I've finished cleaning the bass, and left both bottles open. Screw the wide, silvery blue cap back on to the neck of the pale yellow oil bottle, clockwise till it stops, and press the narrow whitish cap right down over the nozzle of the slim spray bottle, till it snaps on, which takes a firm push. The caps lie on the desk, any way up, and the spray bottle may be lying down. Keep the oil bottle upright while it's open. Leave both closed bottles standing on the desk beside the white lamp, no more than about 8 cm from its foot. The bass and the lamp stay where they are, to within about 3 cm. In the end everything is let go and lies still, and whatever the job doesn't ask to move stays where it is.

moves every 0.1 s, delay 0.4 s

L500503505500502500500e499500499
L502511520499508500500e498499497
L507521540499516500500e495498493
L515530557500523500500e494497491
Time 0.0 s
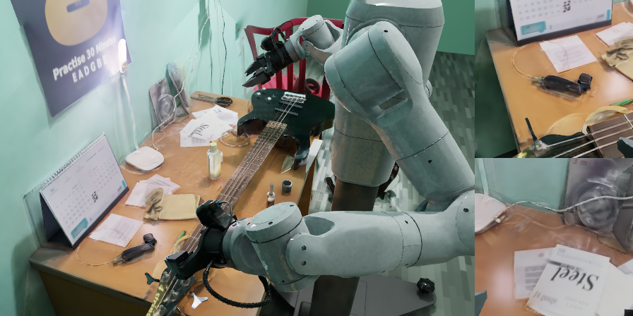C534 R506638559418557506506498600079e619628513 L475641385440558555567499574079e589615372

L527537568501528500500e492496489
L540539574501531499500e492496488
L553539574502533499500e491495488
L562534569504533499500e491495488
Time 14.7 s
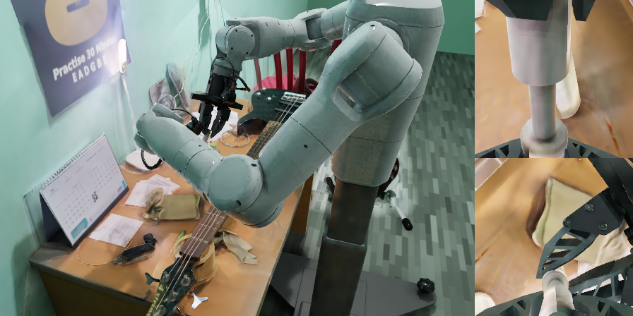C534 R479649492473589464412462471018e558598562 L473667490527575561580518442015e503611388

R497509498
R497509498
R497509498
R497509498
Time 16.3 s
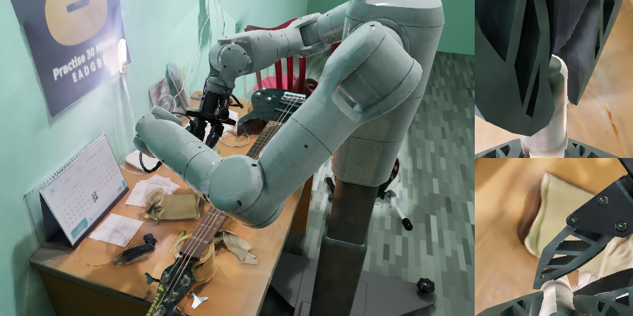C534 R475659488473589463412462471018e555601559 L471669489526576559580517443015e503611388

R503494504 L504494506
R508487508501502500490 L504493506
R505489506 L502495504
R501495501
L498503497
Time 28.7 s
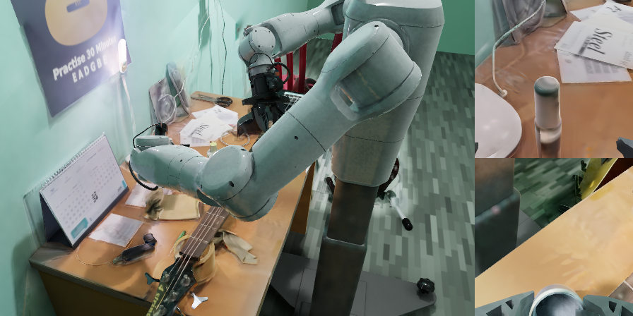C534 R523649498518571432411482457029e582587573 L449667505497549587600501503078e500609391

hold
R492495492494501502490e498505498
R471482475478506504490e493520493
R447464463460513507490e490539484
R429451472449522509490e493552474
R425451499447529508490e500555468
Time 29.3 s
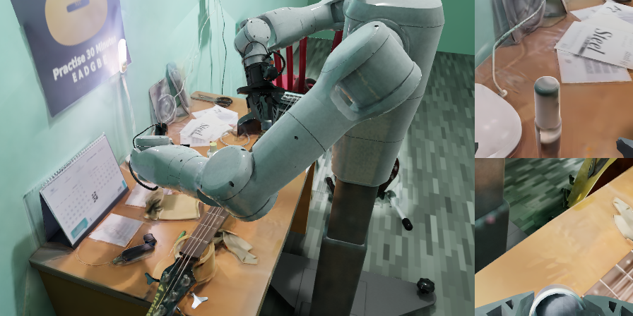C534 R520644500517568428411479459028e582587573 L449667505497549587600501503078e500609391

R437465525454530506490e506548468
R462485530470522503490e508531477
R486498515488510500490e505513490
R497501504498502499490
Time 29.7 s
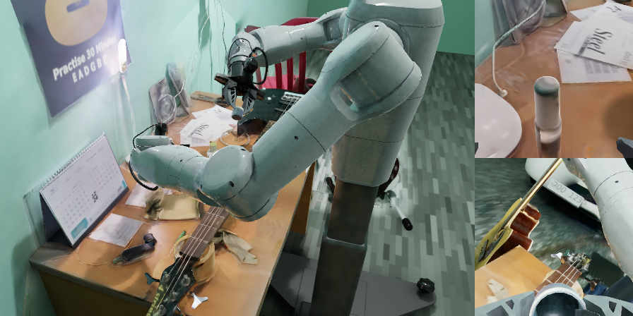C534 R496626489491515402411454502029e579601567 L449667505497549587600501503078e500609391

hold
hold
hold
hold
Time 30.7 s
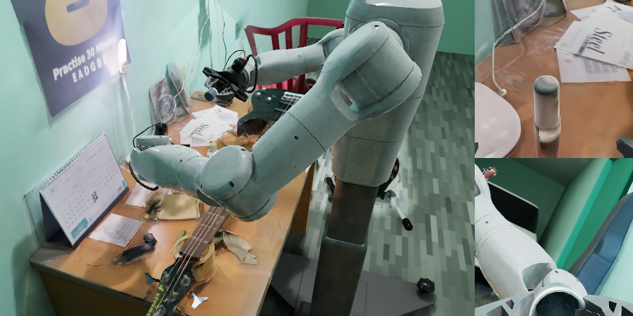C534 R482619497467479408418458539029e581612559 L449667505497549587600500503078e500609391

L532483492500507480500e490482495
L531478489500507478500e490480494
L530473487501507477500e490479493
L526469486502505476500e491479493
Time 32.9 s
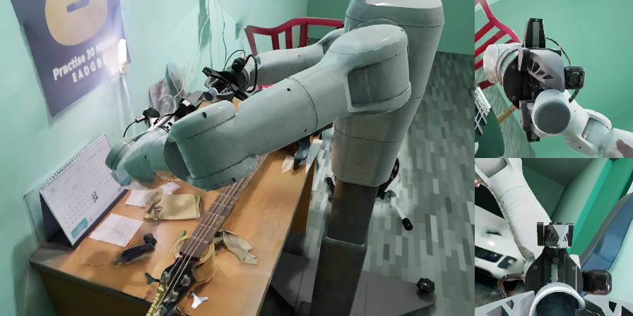C534 R482619497467479408418458539029e581612559 L476621486547492588534410474078e491582380

L505499509
L505499509
L504499508
L503499506
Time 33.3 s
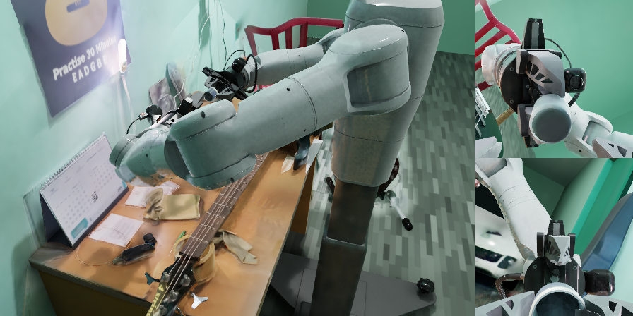C534 R482619497467479408418458539029e581612559 L478620489546493588534409475051e490582381

L503500506
L504500506
L504500506
L503500506
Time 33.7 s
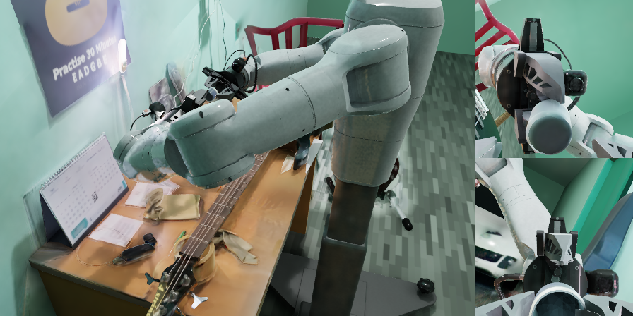C534 R482619497467479408418458539029e581612559 L479620492546492588534409475051e490583382

L503499505
L503499505
L502500505
L503500505
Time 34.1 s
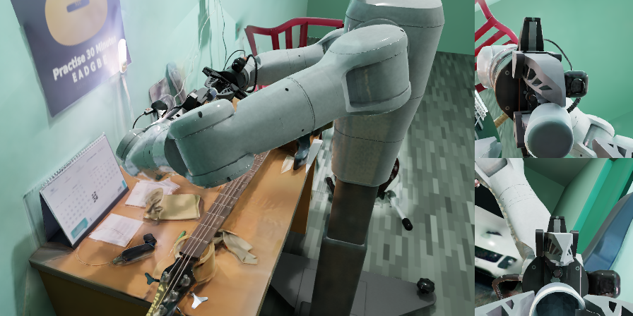C534 R482619497467479408418458539029e581612559 L480620494546492588534409475051e490583382

L503500505
L503499505
L502499505
L502500505
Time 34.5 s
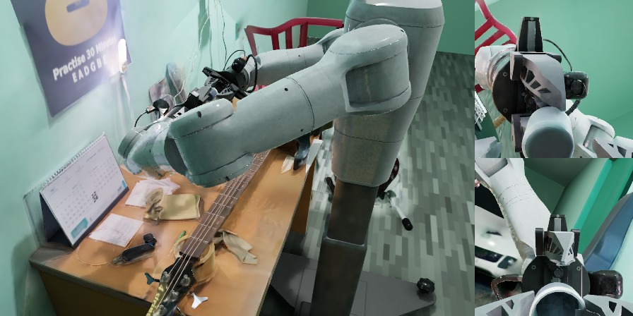C534 R482619497467479408418458539029e581612559 L481619495546492588534409474051e490583383

L503500504
L503500504
L502500503500500500460
L501500502500500500460
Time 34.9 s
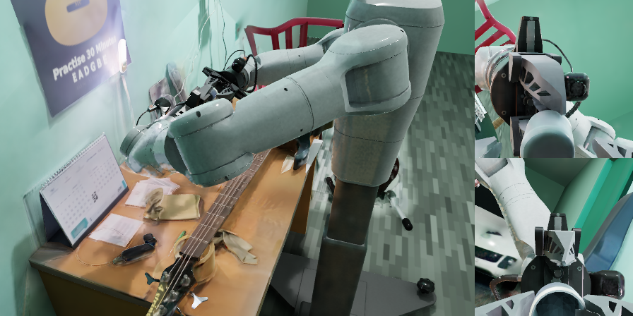C534 R482619497467479408418458539029e581612559 L482619497546492588534409474051e489583383

L501500502500500500464
L501500502500500501472
L501500502500500501472
L501500501500500500473
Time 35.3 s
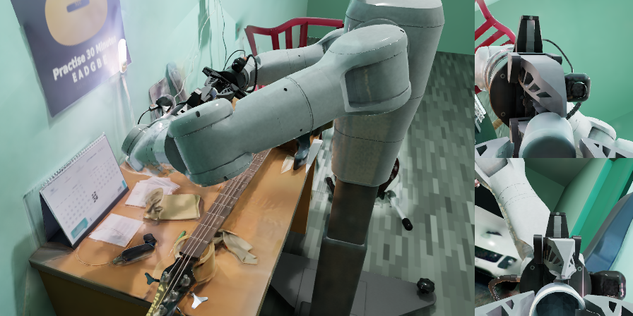C534 R482619497467479408418458539029e581612559 L482619498546492588534409475033e489583384

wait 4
R500499499500500500523
R500499499500500500523
R500500499500500500518
hold
hold
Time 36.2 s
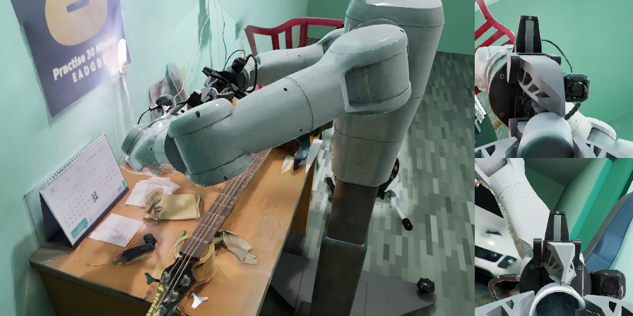C534 R482619497467480408418458539029e581612559 L482619498546492588534409475029e489583384

hold
hold
R506490516500500500529
R512479533500500500529
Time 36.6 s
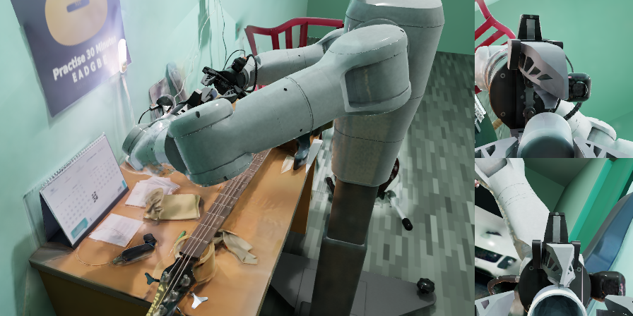C534 R482619497467479408418457539050e581612559 L482619498546493588534409475029e489583384

R508485526501501501515
R502497508
hold
hold
hold
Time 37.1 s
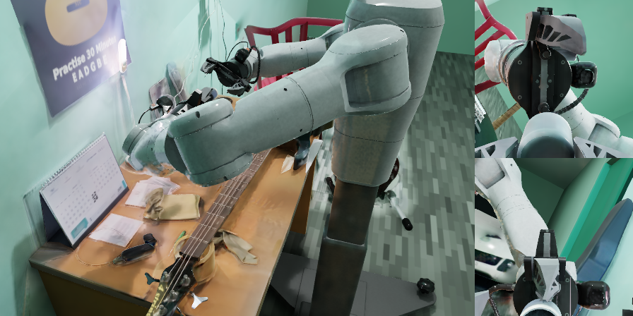C534 R485614505467479408418458539078e583609562 L482619498546493588534409475029e489583384

hold
R497518500503500494500e498501499
R491561502510501481500e491502498
R490607508518502467500e483503497
R498629517524503460500e479503495
R508617524524503464500e480502496
R510576521516502477500e485500497
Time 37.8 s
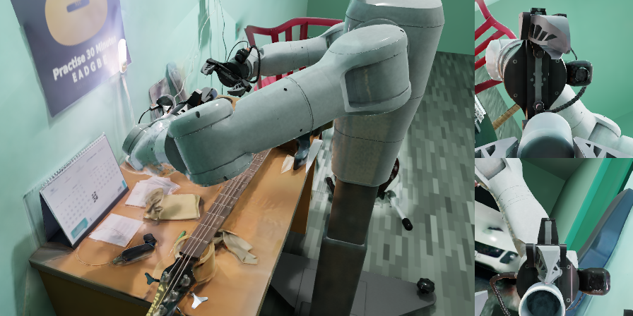C534 R485617505466482408417459539078e584608562 L482619498546492588534409475029e489583384

R504529511506501491500e493500499
R499505503
hold
R499499501
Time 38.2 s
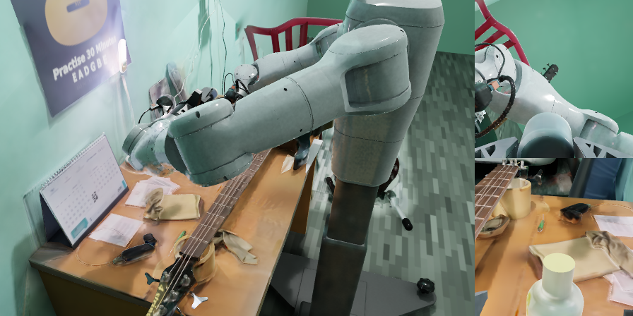C534 R486668512467533412406497534078e577609561 L482619498546492588534409475029e489583384

R499499501
R499499501
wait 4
R495504491499495501489
R492507484499492501489
R491506483499493501494
R494505487499497500500
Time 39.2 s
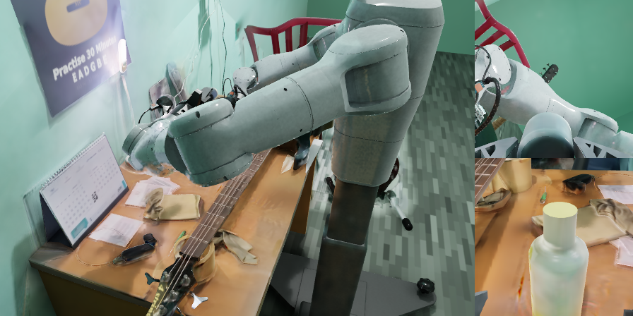C534 R486673514468537413406501535078e574610560 L482619498546492588534409475029e489583384

R495505488
R497505488
R498504490
R499504492
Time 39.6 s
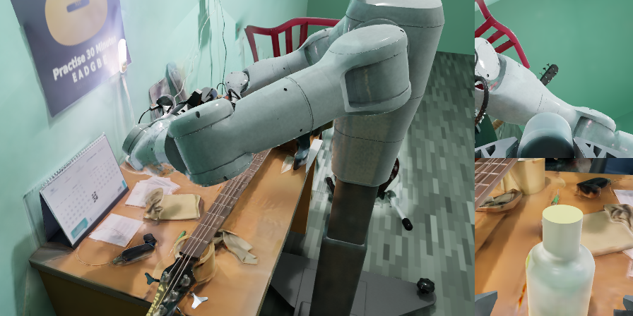C534 R484675509475536410404500527068e568612556 L482619498546492588534409475029e489583384

R500504493
R500504494
R500504494
R500503494
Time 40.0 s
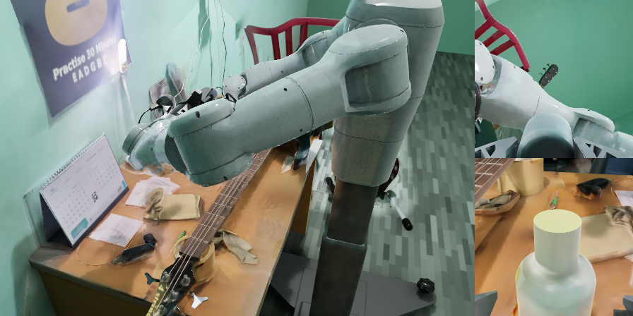C534 R482676506475536410404500527068e566613554 L482619498546492588534409475029e489583384

R501503495
R501503495
R501502495500500500460
R501502497500500500460
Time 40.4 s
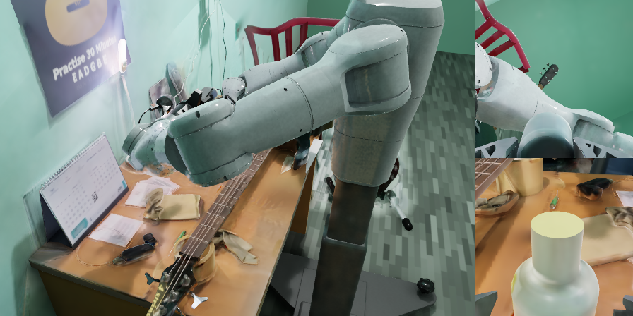C534 R481677504475536410404500527068e565613553 L482619498546492588534409475029e489583384

R502502498500499500460
R502502499500499500461
R502502499500500499461
R502502499500500499461
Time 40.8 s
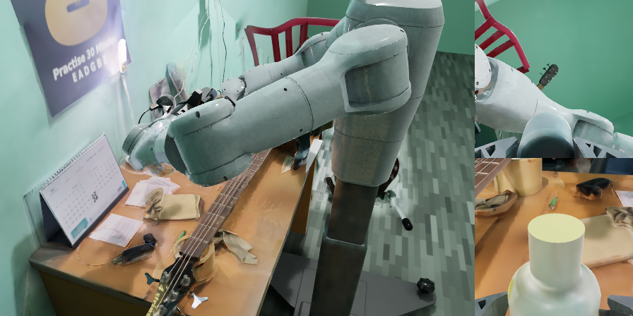C534 R481677502475536410404500527047e565614553 L482619498546492588534409475029e489583384

R502502499
R502502499
R502502499
R502501499
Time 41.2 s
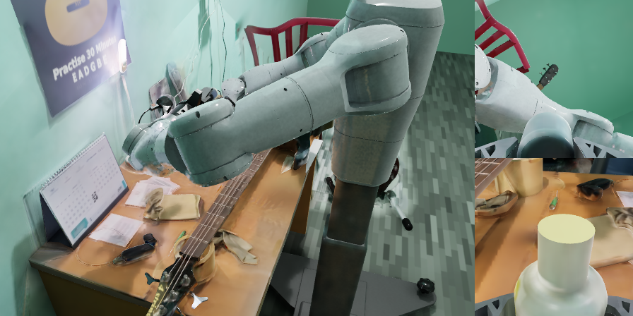C534 R481677502475536410404500527040e565614553 L482619498546492588534409475029e489583384

R501501499
R501501500
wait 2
L504502504499502502490e498499504
L515507513496507505490e493495514
L528514524491512510490e488489526
L540522529487517515490e485481537
L547529528484522521490e485473547
L545539521480524527490e487466555
L534545511479525533490e493458559
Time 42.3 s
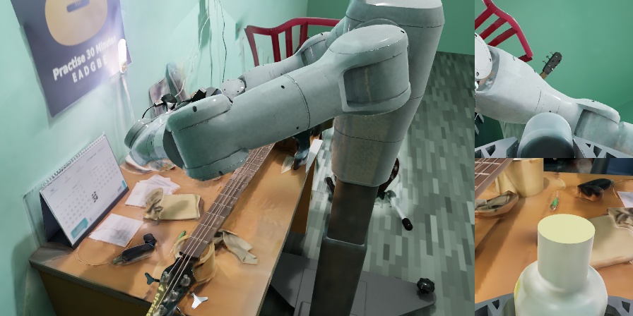C534 R481677502475536410404500527040e565614553 L487622502552499585537410476029e488581389

L517549500478525538490e501454561
L496547491478524541490e509451559
L474539484480522543490e517452556
L456528482482520543490e523455550
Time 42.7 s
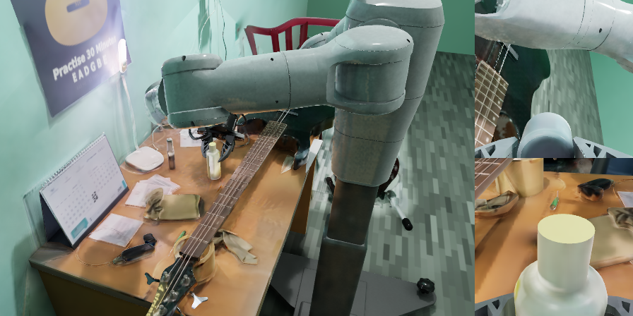C534 R481677502475536410404500527040e565614553 L505636512569539561560422483029e483570408

L447515482484517539490e526462542
L447504486487514534490e525469534
L455497490491510526490e521478524
L470495495495506516490e513486514
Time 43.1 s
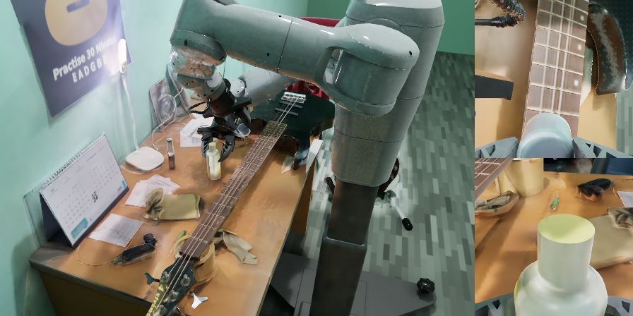C534 R481677502475536410404500527040e565614553 L504654510549584525587456476029e485554430

R502501500 L472495497498502511490e505493504
R504501499 L475496498500500508490
R502501500 L492500496
R502501500 L498500498
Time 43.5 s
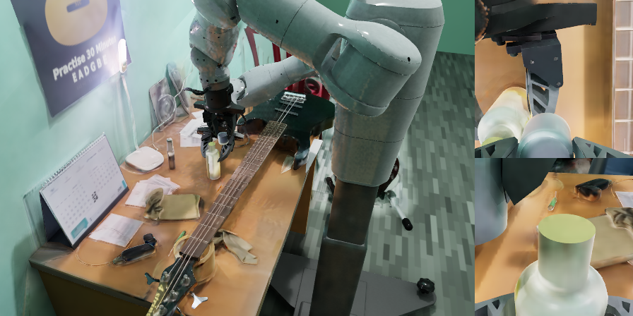C534 R481677502474535410404500528040e565614553 L489658505509600501591492460029e495541445

hold
hold
hold
hold
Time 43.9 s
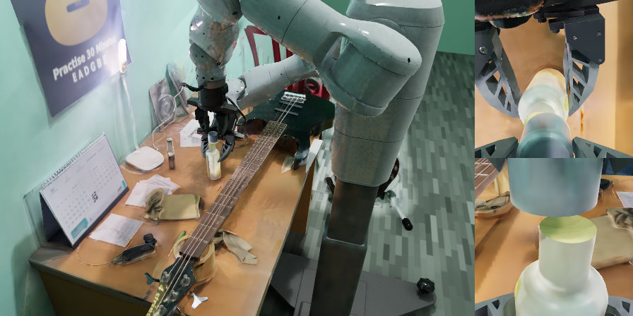C534 R481677502475535410404500527040e565614553 L482657504500600500591500459029e497540446

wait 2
L498501502
L497504504
L499509503
L502511501
L501509500
L500508500e495510498
L499509500e495511498
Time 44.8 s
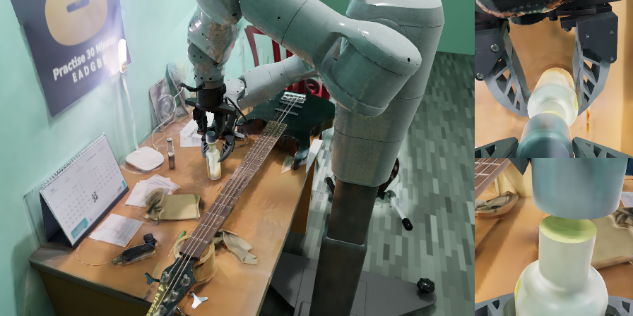C534 R481677502475535410404500527040e565614553 L480657504499600500591501460029e496540446

L500509500
L499507500
L499507500
L499507500
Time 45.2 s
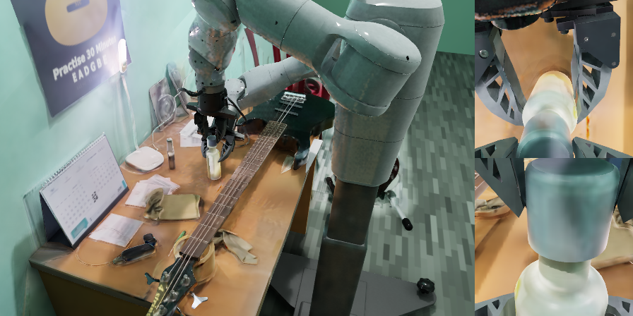C534 R481677502475535410404500527040e565614553 L481661505500600500591500459029e495543446

L499507500
L499507499
L499507499
L499504499
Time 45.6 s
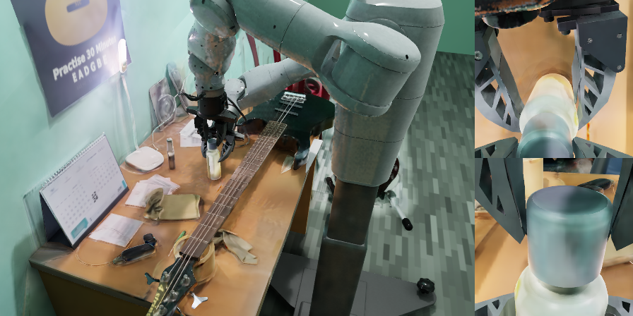C534 R481677502475535410404500527040e565614553 L481663505500600500591500460029e495546446

L499504499499512500490e499504501
L499504499499524500490e501502503
L499503500500527501490
L498502499500527501490
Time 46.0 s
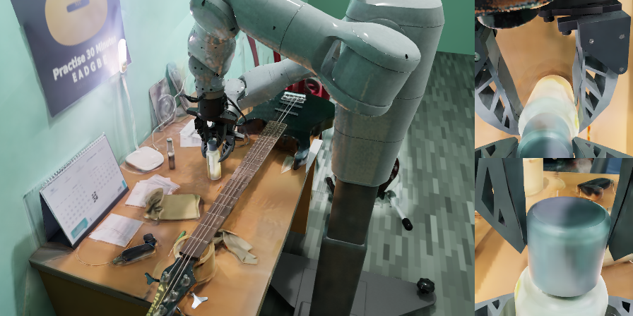C534 R481677502475536410404500527040e565614553 L481665505500600500591500460028e494547447

L498501499500528501490
L498501499499528501490
L498501499499527501490
L498502500500527501490e498503498
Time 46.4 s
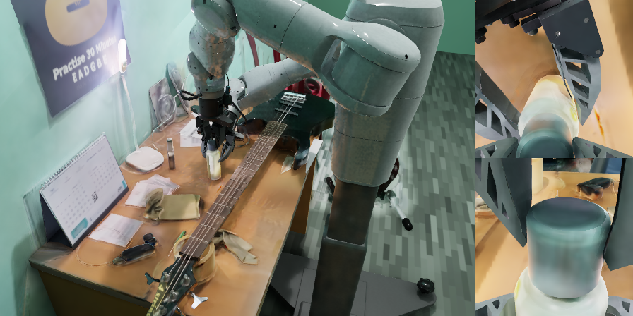C534 R481677502475536410404500527040e565614553 L481665505501600500573500432028e495546448

L498503500500527501490e496505497
L500500500500500500490
L500500500500500500490
L500499500500508500490
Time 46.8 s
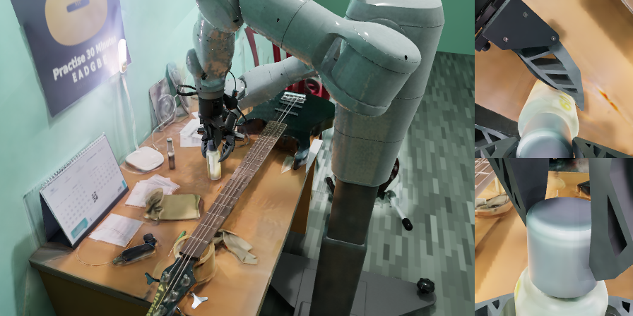C534 R481677502475536410404500527040e565614553 L481665505500600500538500408028e497545449

hold
hold
hold
L500500501500506500490
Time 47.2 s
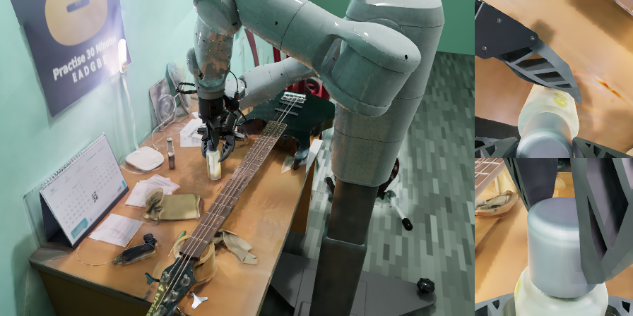C534 R481677502475536410404500527040e565614553 L481665505500600500524500403028e496546448

L500500501500512500490
L500500501500513500490
L500500501500513500490
L500500501500514500490e496504495
L500500500500500500490
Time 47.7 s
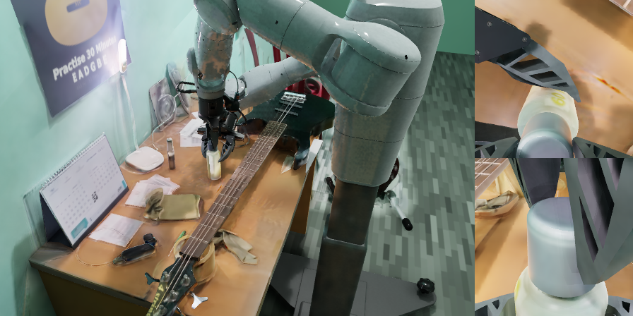C534 R481677502475535410404500527040e565614553 L481665505500600500517500401028e496545449

L500500500500500500490
L500500500500504500490
hold
hold
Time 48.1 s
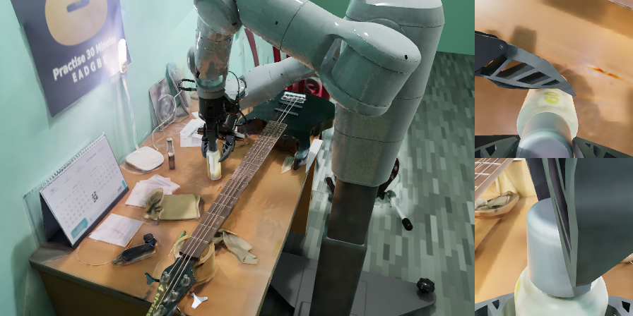C534 R481677502475535410404500527040e565614553 L481665505500600499500499400028e496546448

hold
L500500500500506500490
L500500500500512500490
L500500500500500500490
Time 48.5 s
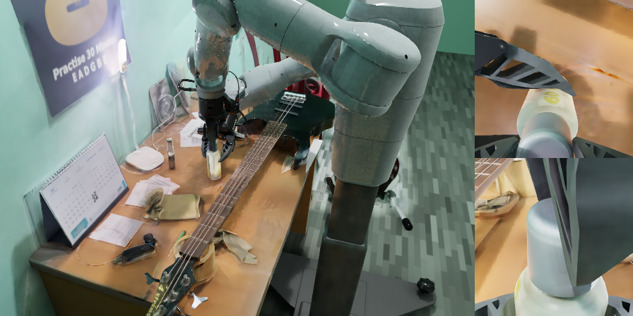C534 R481677502475535410404500527040e565614553 L481665505500600499498499400028e496546448

L500500500500500500490
L500500500500504500490
hold
hold
hold
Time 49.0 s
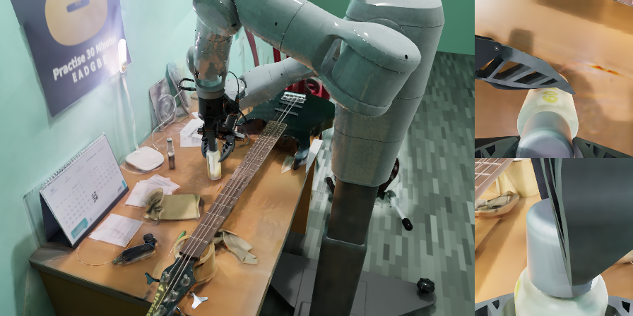C534 R481677502475535410404500527040e565614553 L481665505500600499492499400028e496546448

L500500500500500500523
L500500500500500500523
L500500500500500500518
hold
hold
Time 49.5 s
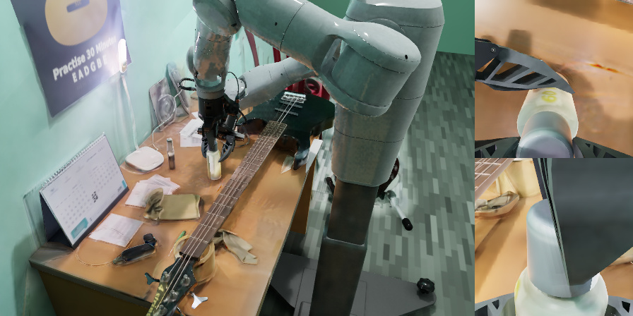C534 R481677502475535410404500527040e565614553 L481665505500600500489500401030e496546448

hold
hold
L495487500500500500530
L490474500500500500530
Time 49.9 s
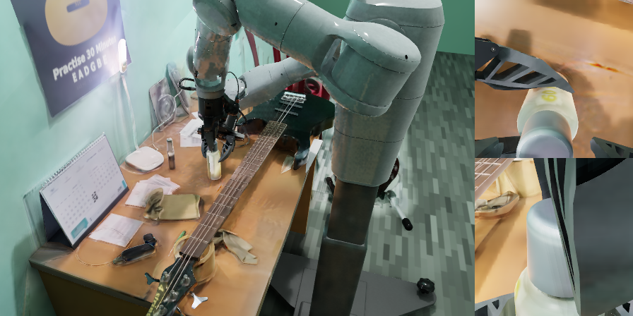C534 R481677502475535410404500527040e565614553 L481665505500600500489500401049e496546448

L482458501500499500516
L480449501
L485467503
L494489503
hold
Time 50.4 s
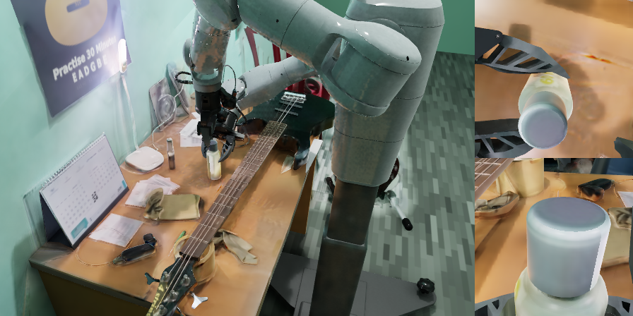C534 R481677502475535410404500527040e565614553 L479658504501600499489499401077e496542446

hold
R488482509
R476464517
R475468514500501503490
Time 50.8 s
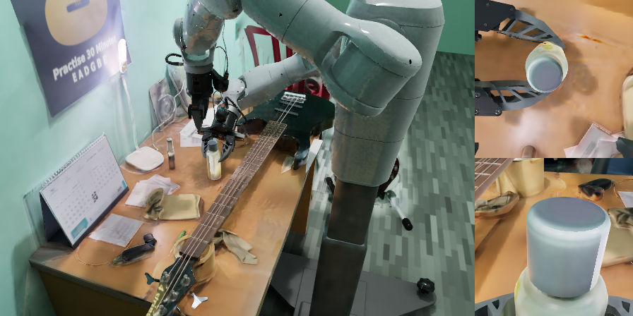C534 R481677502475535410404500527040e565613553 L474647505500600499489499401078e497537444

R484483506500501504490
R494494501
R495493500
R495493500
R495494500
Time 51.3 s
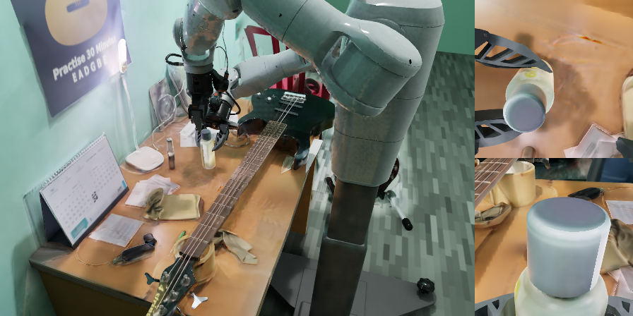C534 R477670506477537410403501526040e562611555 L474647505500600499490499401078e497537444

R495495501
R496496501
R498498500
hold
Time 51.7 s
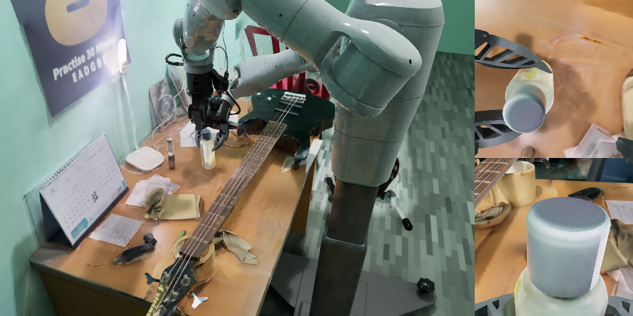C534 R477670506476537410403501526040e562611555 L474647505500600499490499401078e497537444

hold
hold
R481502512500509500490e497502497
R445509543500528501490e491505491
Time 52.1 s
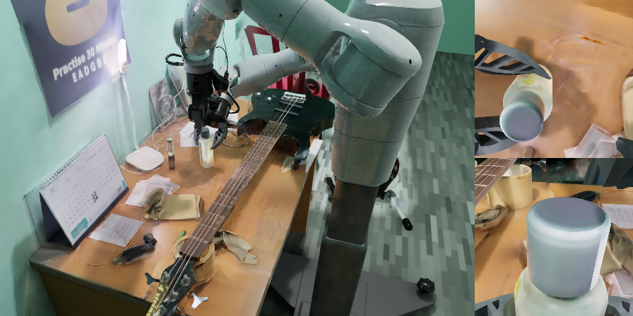C534 R476669506476536410403500526040e562611554 L474647505500600499490499401078e497537444

R428518570500541500490e487507486
R450519562499533498490e489506487
R482510528499514498490e494503493
R497503506
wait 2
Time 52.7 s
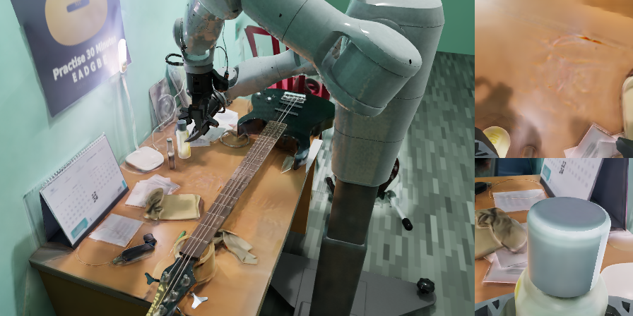C534 R454673525442536427422499562040e559612551 L474647505500600499490499401078e497537444

hold
R501503500
R500505500
R500505500
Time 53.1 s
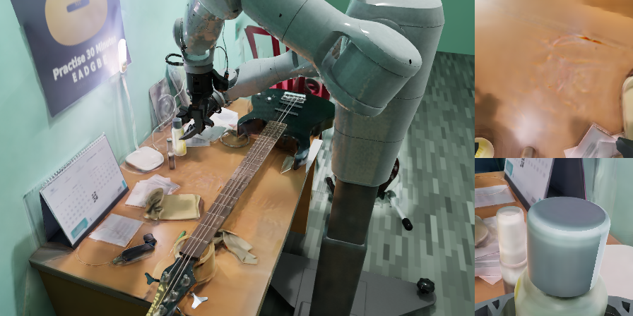C534 R451674530437536431426500568040e558613550 L474647505500600499490499401078e497537444

R500504500
R500504499
R500505499
R500504499
R500504500
